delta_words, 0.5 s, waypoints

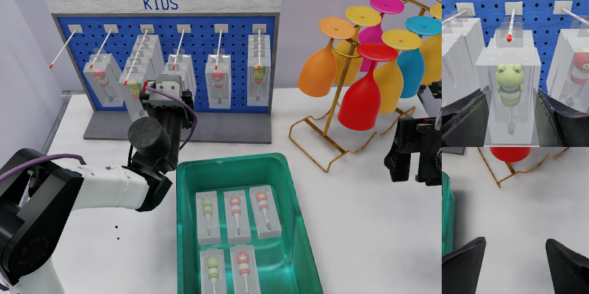R 302 478 372, -6 53 85, 100 0 7, 66. L -122 505 592, 6 -24 97, 100 1 -5, 48. Camera 751, -3 76 65, 100 4 0

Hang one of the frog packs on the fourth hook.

R right 0 tipaway 1 close 1 L right 2 down 2 away 25 tipaway 0 close 14
